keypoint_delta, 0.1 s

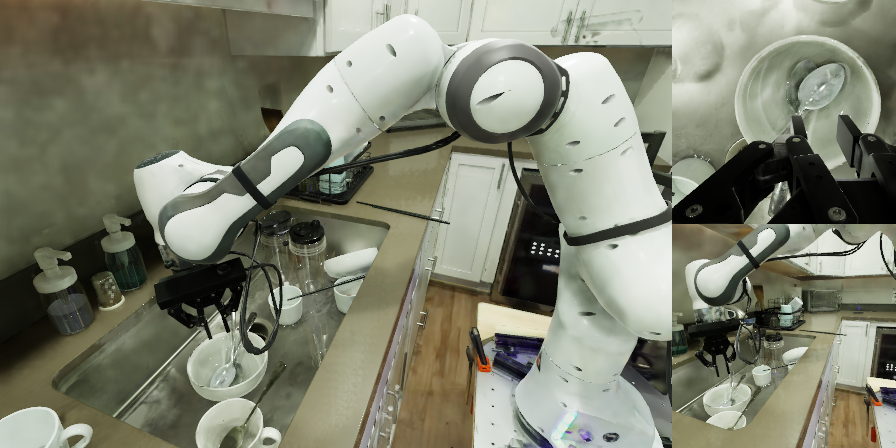R -231 503 507, 11 99 -1, -90 10 -43, 29. Camera 479, 0 47 88, 100 0 0

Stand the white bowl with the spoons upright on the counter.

R423541483517494508508502509
